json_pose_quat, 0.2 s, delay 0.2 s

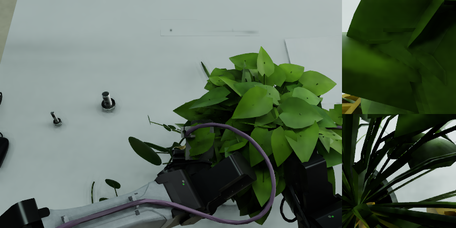R 307 -222 145, 79 8 -60, 0 -99 -13, 52. L 311 -67 144, 79 -7 -61, 0 -99 11, 53. Camera -4 -4 876, 48 0 -88, 0 -100 0
{"right": {"position": [0.307, -0.222, 0.145], "rotation": [0.059, -0.895, 0.032, -0.442], "gripper": 0.052}, "left": {"position": [0.311, -0.067, 0.144], "rotation": [0.051, 0.896, 0.024, 0.440], "gripper": 0.053}}

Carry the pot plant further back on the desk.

{"right": {"position": [0.308, -0.221, 0.129], "rotation": [0.059, -0.897, 0.032, -0.438], "gripper": 0.034}, "left": {"position": [0.311, -0.066, 0.127], "rotation": [0.053, 0.896, 0.025, 0.440], "gripper": 0.034}}
